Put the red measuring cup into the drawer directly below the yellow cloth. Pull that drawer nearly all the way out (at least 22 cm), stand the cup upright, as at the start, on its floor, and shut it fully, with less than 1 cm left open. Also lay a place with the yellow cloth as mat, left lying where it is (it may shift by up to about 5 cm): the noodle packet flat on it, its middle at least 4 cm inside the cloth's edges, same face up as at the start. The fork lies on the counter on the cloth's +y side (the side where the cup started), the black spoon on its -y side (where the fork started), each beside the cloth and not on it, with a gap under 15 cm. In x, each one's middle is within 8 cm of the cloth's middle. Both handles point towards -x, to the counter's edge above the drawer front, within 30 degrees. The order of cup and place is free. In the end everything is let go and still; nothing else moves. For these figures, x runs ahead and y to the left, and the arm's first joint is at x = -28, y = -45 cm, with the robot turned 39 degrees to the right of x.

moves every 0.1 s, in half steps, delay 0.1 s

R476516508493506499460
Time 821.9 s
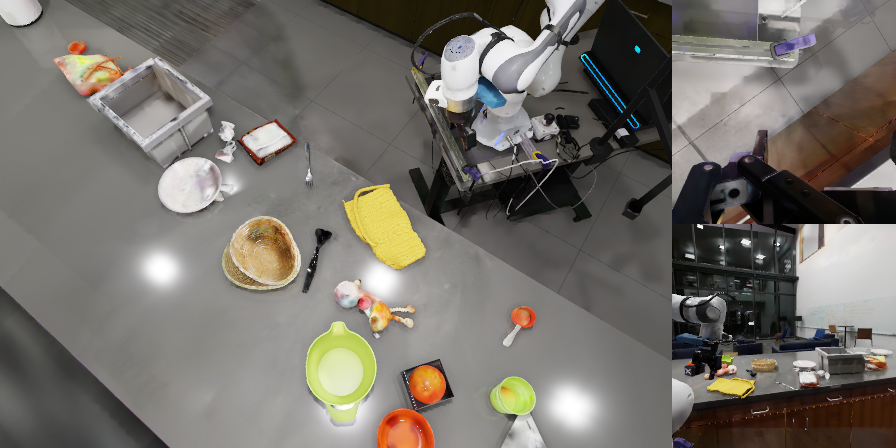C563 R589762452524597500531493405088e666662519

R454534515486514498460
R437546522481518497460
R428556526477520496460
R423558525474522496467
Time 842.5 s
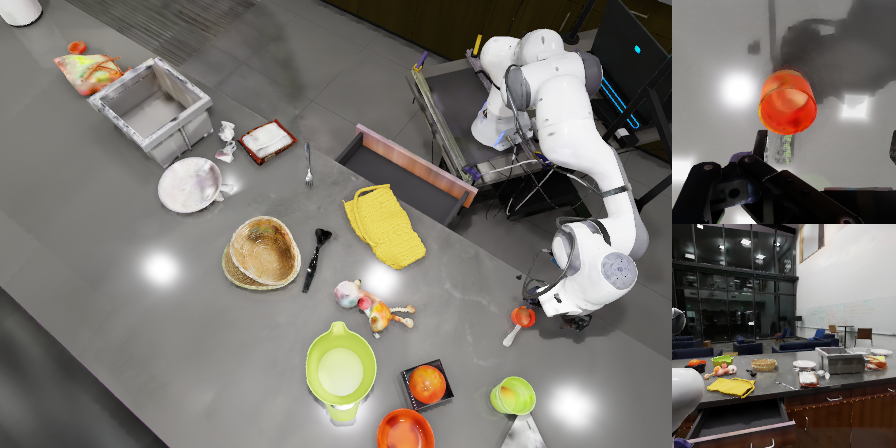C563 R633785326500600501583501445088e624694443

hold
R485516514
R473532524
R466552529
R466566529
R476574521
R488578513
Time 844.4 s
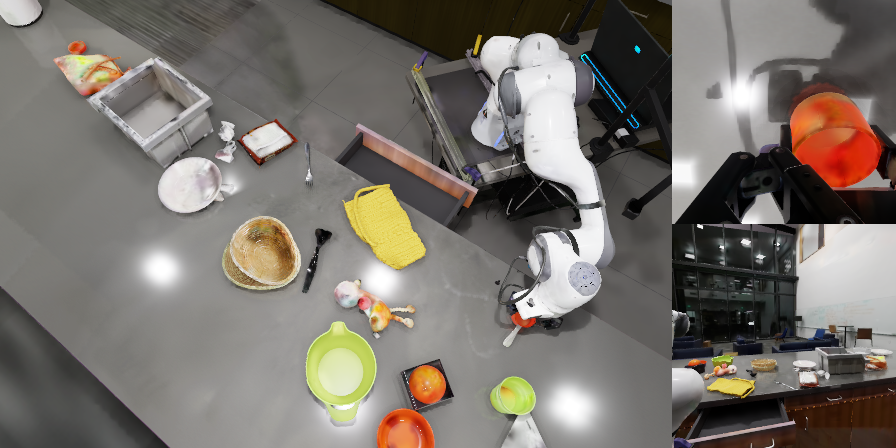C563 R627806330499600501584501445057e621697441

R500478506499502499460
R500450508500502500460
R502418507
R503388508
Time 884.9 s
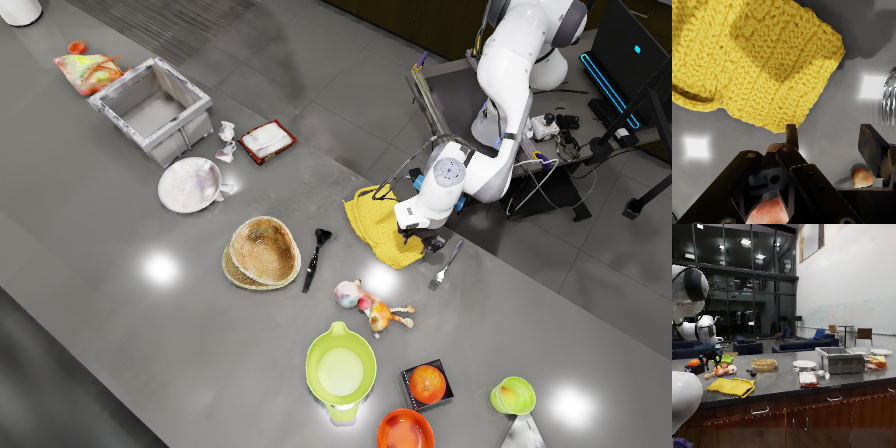C563 R548780375493600494585503447050e612670473

R424504515491484495500
R418510510490482496500
R420512506489484498500
R417512506487484496500
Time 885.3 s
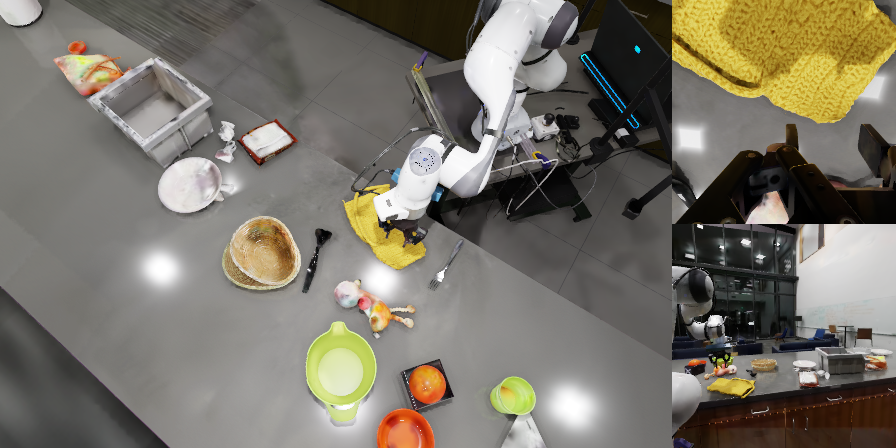C563 R535780380492599491587503451050e607672474

R415512504487484496500
R417510506487484496500
R414510503487482499500
R412512505487482499500
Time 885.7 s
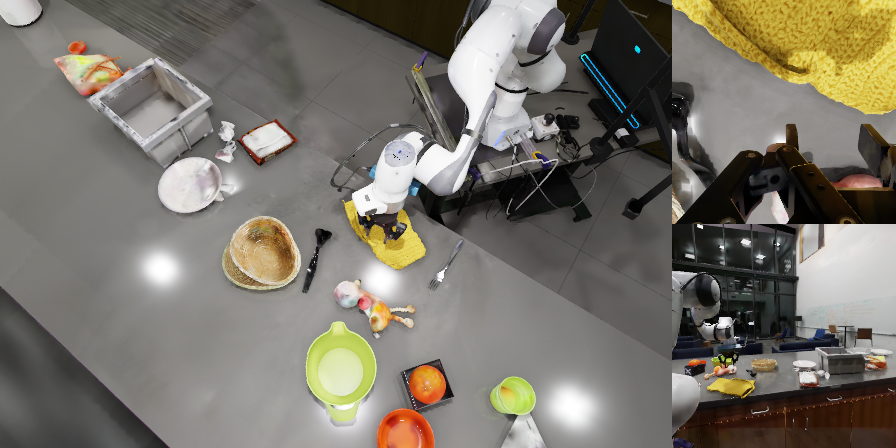C563 R522782383491599487590502456050e602675474

R415512502487484499500
R412512502486484498500
R411510500486484498500
R414510500486484498500
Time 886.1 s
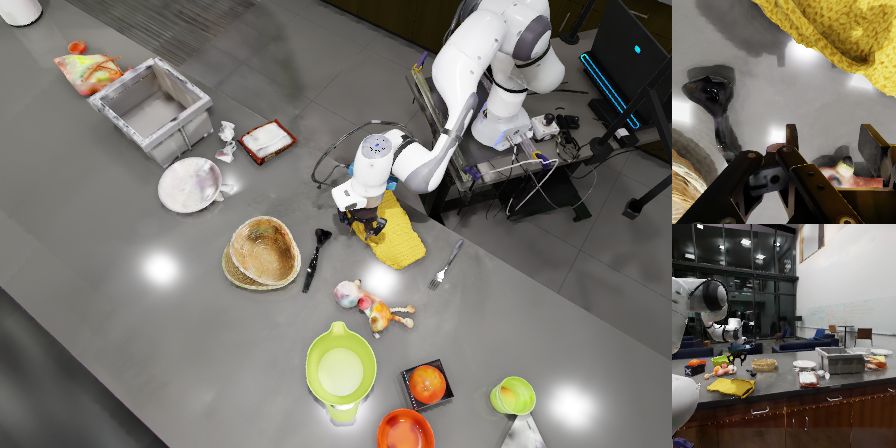C563 R508784386490598483592502461050e596679474

R412510499486482498500
R419510497486484498500
R429508495486484498500
R440506492486486498500
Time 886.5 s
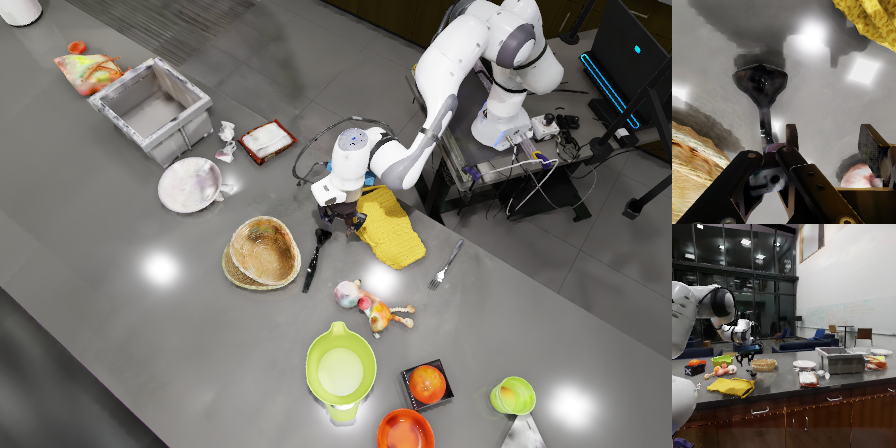C563 R495786389489597480594503465050e590683474

R464502486487488496500
R472500486488490495500
R478500486490490496500
R478498488490490496500
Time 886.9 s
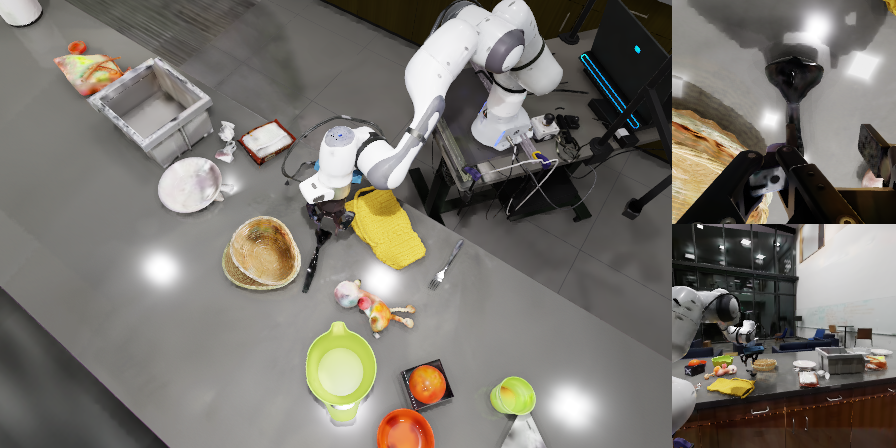C563 R489787390489597477594503467050e586687474

R481500491491490495500
R483500492491490495500
R485500492491490495500
R487498491490490493500
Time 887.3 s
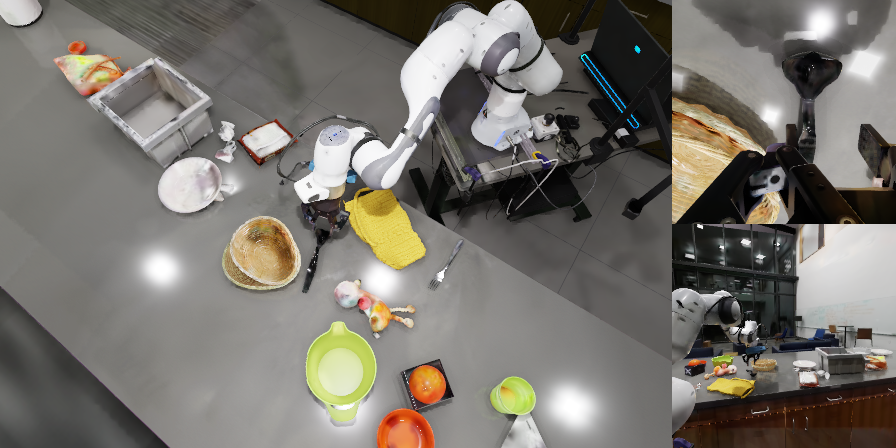C563 R485787390488596476595504469050e584689474

R488498492491490492500
R494498492493492493500
R500498492493492493500
R507496490494492492500
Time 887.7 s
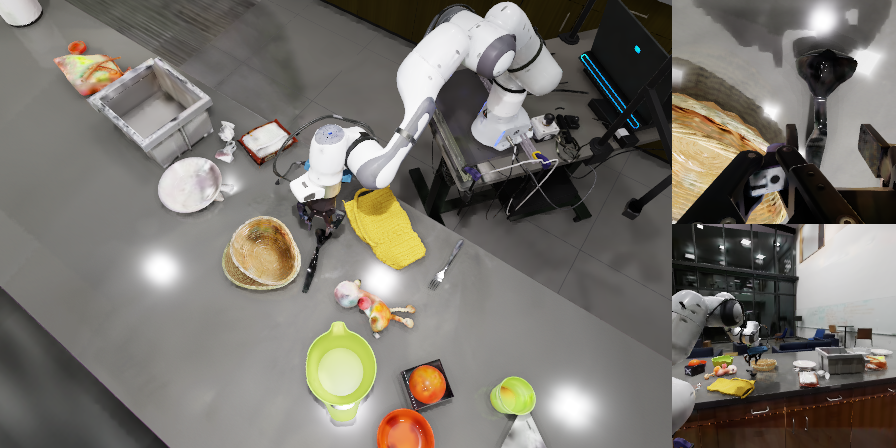C563 R482787390488596475595504470050e583690474

R509496490494492492500
R508494491494492492500
R510496492494492492500
R507496495495494493500
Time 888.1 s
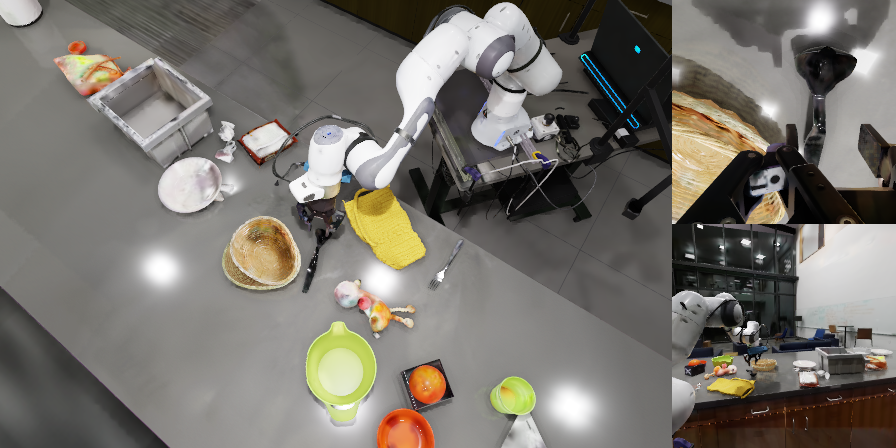C563 R483787389490596474596502471050e582691474

R503498497496496496500
hold
hold
hold
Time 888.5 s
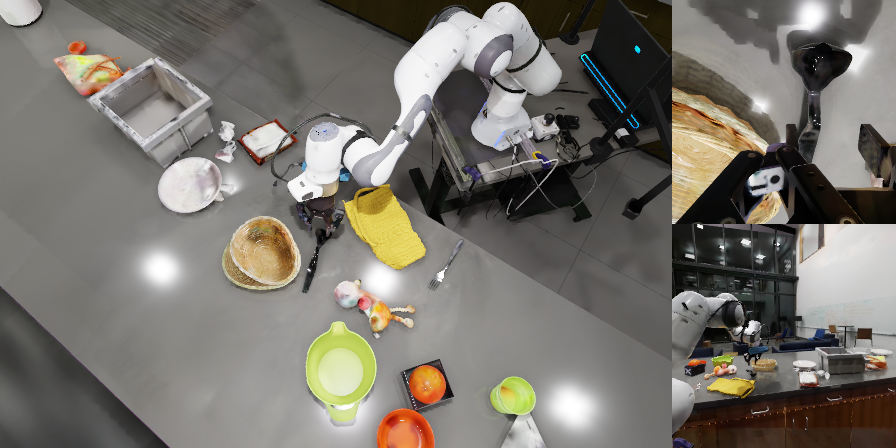C563 R483787389492596472596500473050e581691475

hold
hold
hold
hold
R496522486501502501482
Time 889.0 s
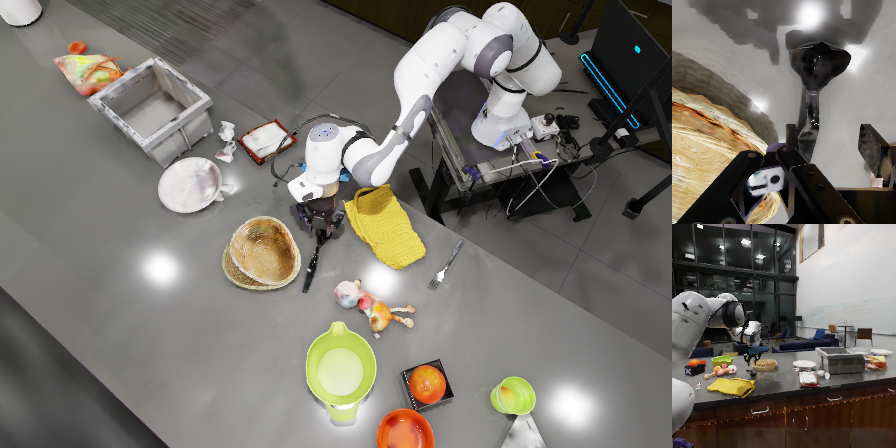C563 R483787389492596471596500473050e581692474

R491546471501506501482
R485570460501506501485
R481586453501508501494
R476586457500508503500
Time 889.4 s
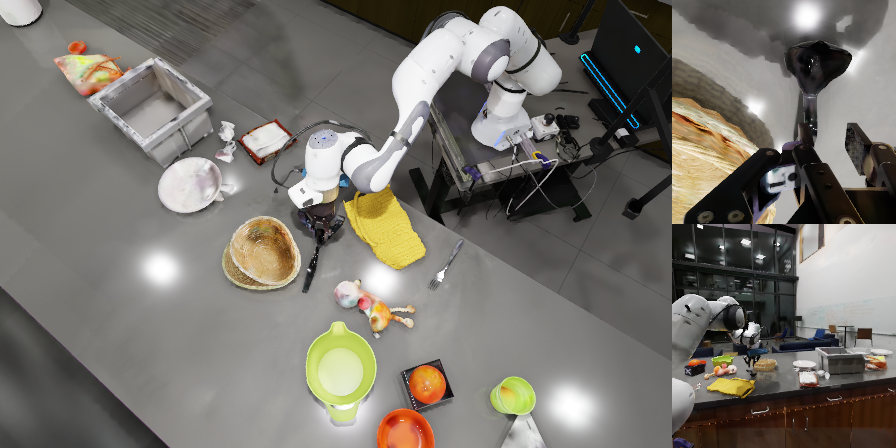C563 R484793386494596472596498474031e580695473

R473578465500508506500
R473562473500508506500
R475548477502508507500
R478528483502508507500
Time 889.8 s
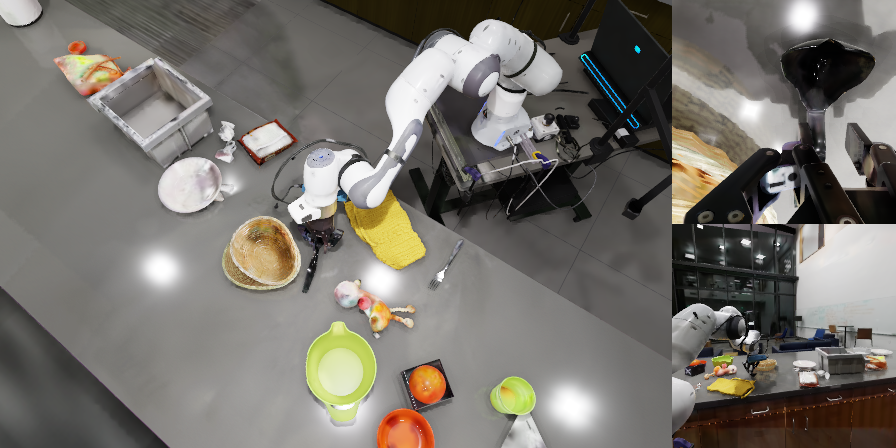C563 R483804382495596471596497473031e576704469

R481512488500506508500
R484504491500506508468
R486500495502506507468
R487500496502506507471
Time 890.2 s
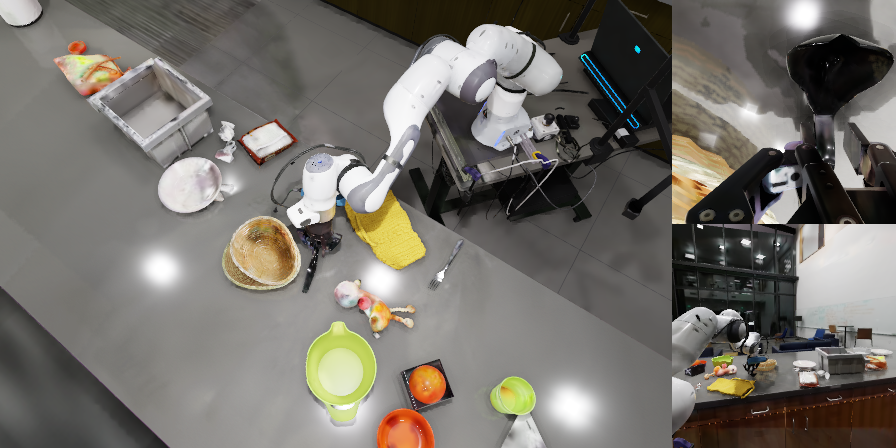C563 R482807380495596471596497473019e575707468

R489502498502506507481
R491502498503506505485
R496504499503504505485
R506470508503502503485
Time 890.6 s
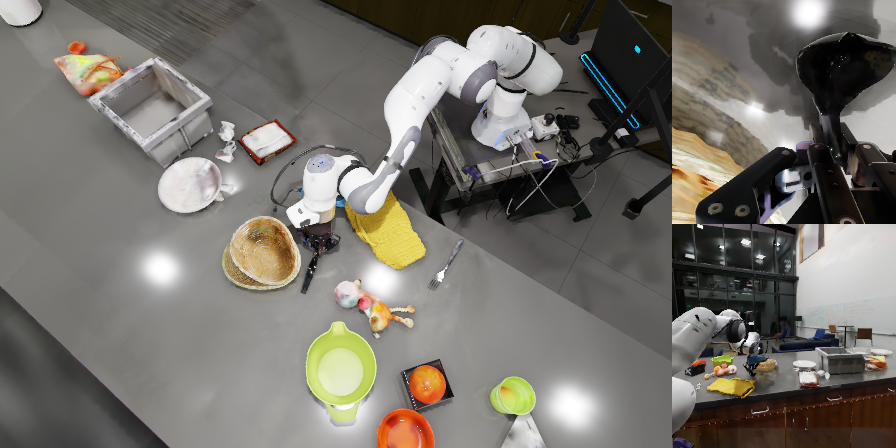C563 R481807380492595471596499471015e576707467

R518438519
R528406538
R538380556
R551370575
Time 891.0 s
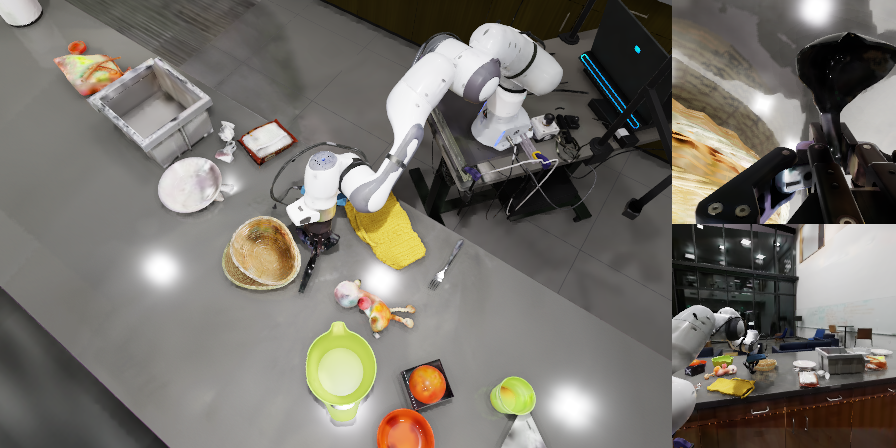C563 R480800379489595470595501470014e577703468

R561370587505498494490
R559410578505498491490
R554448559505498491490
R549482541504496493490
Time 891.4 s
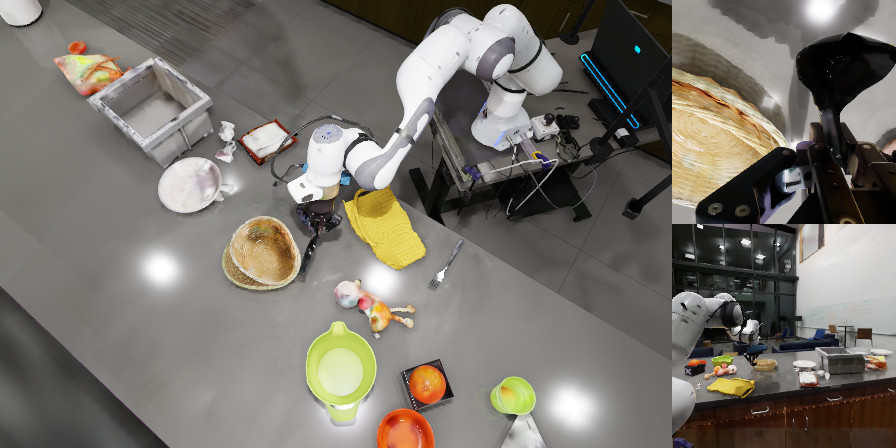C563 R482783386488595471595503469014e582691473

R543500527502496491490
R534502522501496493490
R529498518501496493490
R523492516
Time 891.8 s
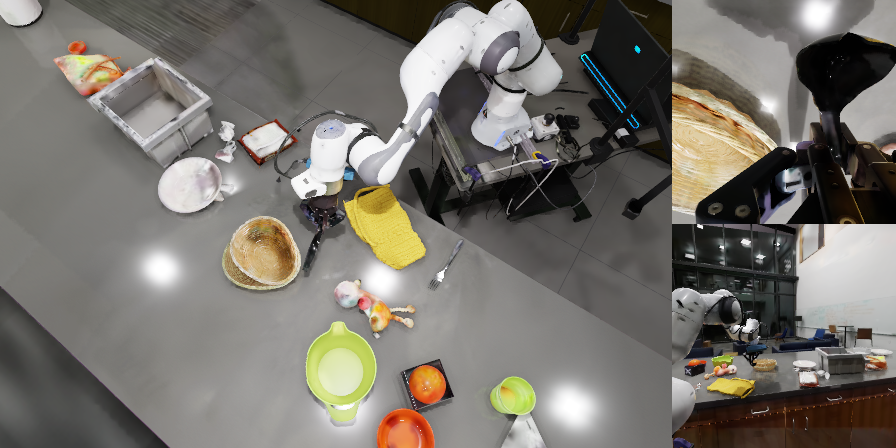C563 R485783389489596473595502469014e584688475

R520490510
R514490505
R508496500
hold
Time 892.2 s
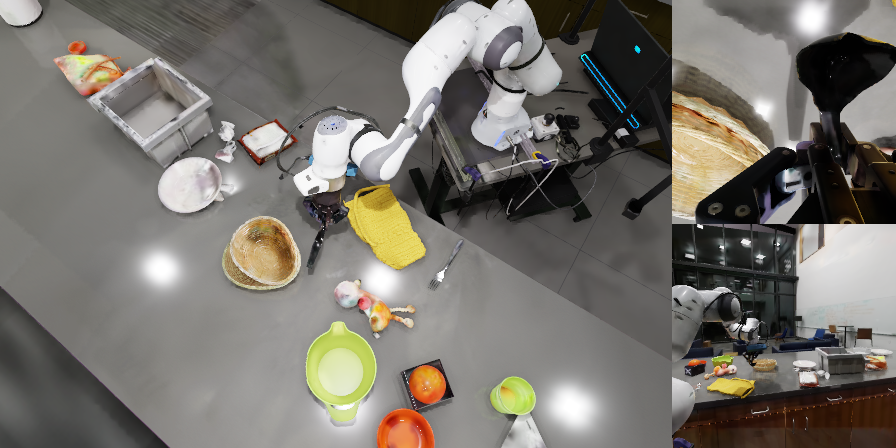C563 R487782391491596473595500470014e586686476

R498504496
R497504497
R494504497
R494502497
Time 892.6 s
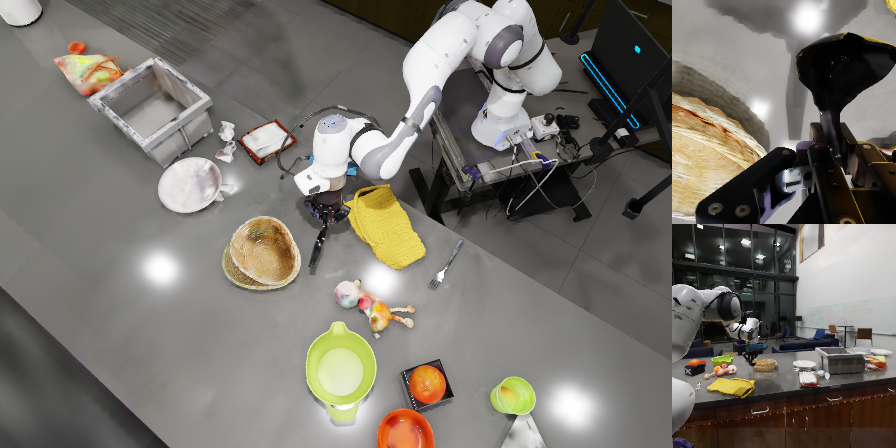C563 R488782391492596472596500471014e586685476

R494502497
R496502496
R496502496
R496502496
R496502496
R496502507499518501490
R497500519499534501490
R497498530500550503490
R502494537502558504490
R509488541502562504490
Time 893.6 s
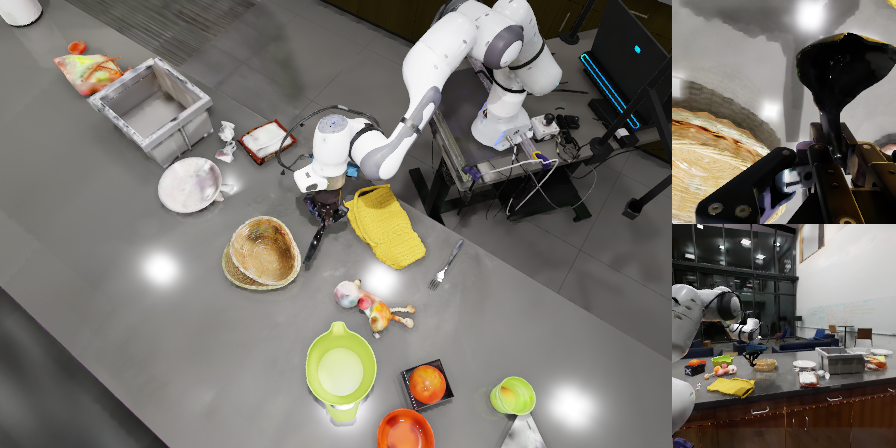C563 R486783393489596473589498455014e587684476

R514484545502564504490
R515482549503564505490
R514482553503562505490
R514482553505562507490
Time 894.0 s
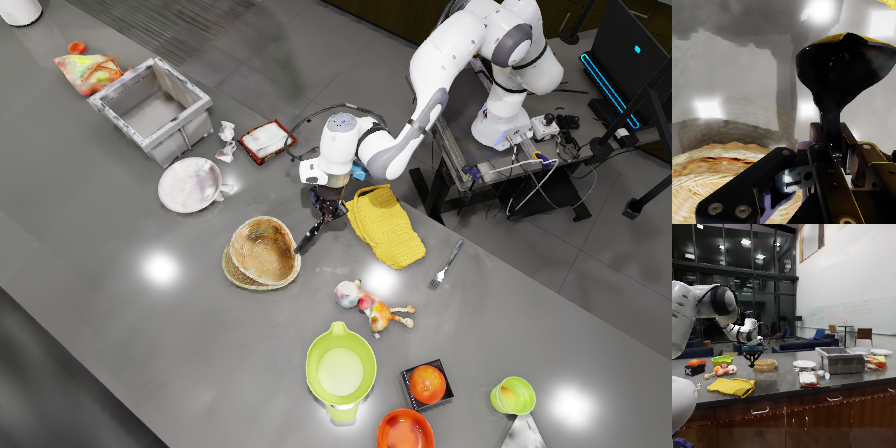C563 R487782398483596478572497430014e591681475

R511484553505562507490
R513484552505562507490
R511486550503562508490
R510486549503562508490
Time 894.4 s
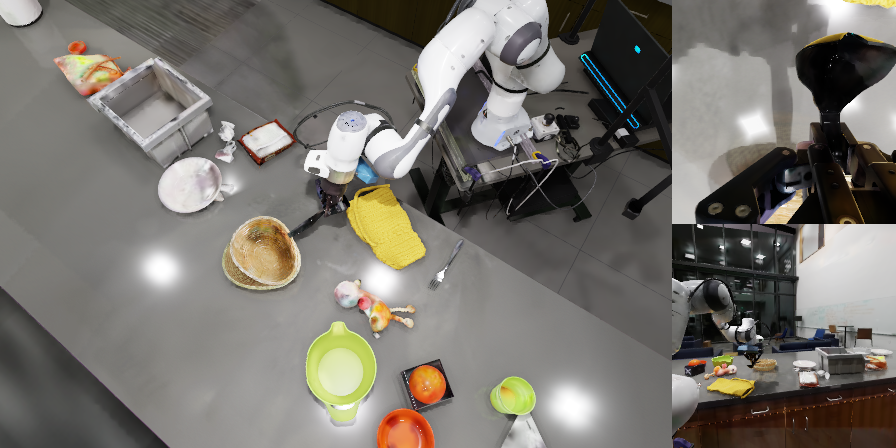C563 R488782404478596486548498412014e595678474

R508488548502562507490
R507488546502562507490
R505488545502560507490
R505488542502560507490
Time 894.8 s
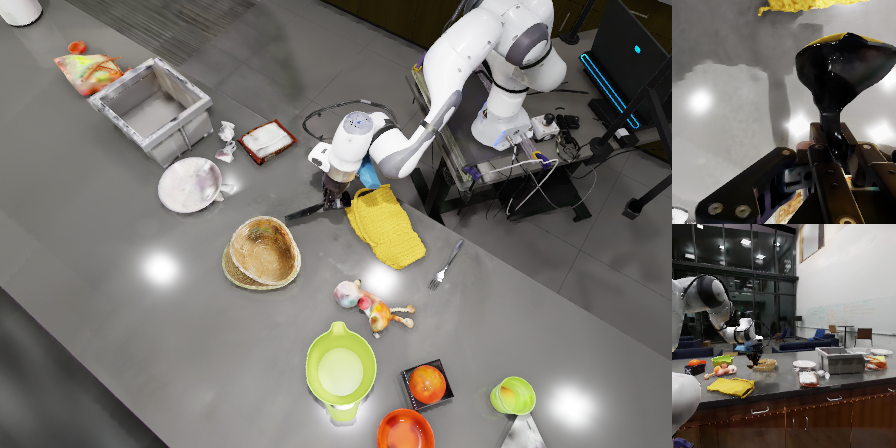C563 R488782408474596492524499403014e598677473

R506488541503560505490
R509490541504562504490
R508492539504562504490
R503492538504562504490
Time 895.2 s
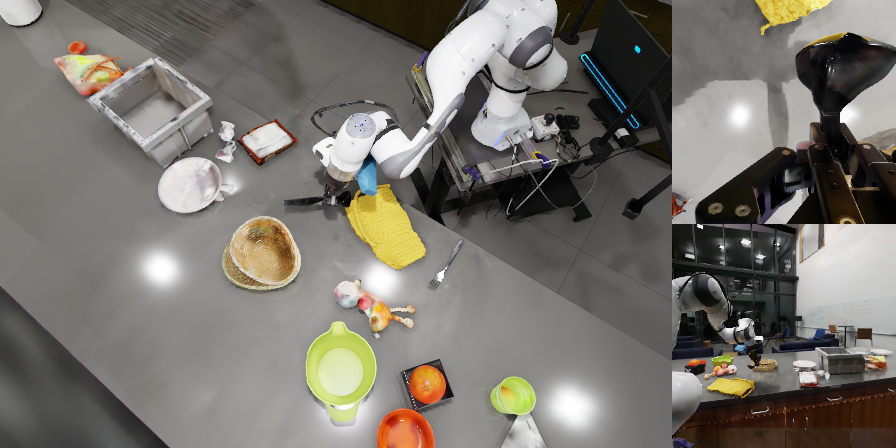C563 R488782413473596500495498400014e600677472

R499494537506560505490
R495498536506560505490
R491498534506562505490
R486500530507562507490
